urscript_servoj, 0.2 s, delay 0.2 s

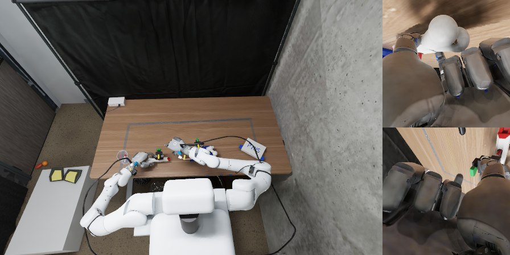R joints -15 -47 -74 -136 -61 -20 31, 421 118 188, 36 15 -92, -72 -58 -38, 36, tips -64 -139 233, -60 -185 234, -30 -144 134, -9 -147 131, 10 -154 123. L joints 81 61 6 -93 23 -28 10, 413 260 35, 11 -52 -85, 99 5 10, 25, tips -60 151 223, -61 188 225, -30 153 127, -9 155 123, 10 161 115. Camera -190 -2 1392, 54 -2 -84, -5 -100 -1
servoj([-0.2634, -0.8241, -1.2898, -2.3716, -1.0622, -0.3413, 0.5347]) # right
rq_move(158) # right
set_thumb([-0.064, -0.139, 0.233]) # right
set_index([-0.060, -0.185, 0.234]) # right
set_middle([-0.030, -0.144, 0.134]) # right
set_ring([-0.009, -0.147, 0.131]) # right
set_little([0.010, -0.154, 0.123]) # right
servoj([1.4208, 1.0683, 0.1108, -1.6288, 0.4027, -0.4840, 0.1749]) # left
rq_move(189) # left
set_thumb([-0.060, 0.151, 0.223]) # left
set_index([-0.061, 0.188, 0.225]) # left
set_middle([-0.030, 0.153, 0.127]) # left
set_ring([-0.009, 0.155, 0.123]) # left
set_little([0.010, 0.161, 0.115]) # left

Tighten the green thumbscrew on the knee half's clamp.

servoj([-0.0786, -0.9593, -1.2502, -2.2283, -0.9081, 0.1017, 0.2990]) # right
rq_move(140) # right
set_thumb([-0.065, -0.137, 0.233]) # right
set_index([-0.061, -0.187, 0.234]) # right
servoj([1.4195, 1.0514, 0.0898, -1.7591, 0.3608, -0.3515, 0.1075]) # left
rq_move(255) # left
set_index([-0.060, 0.188, 0.225]) # left
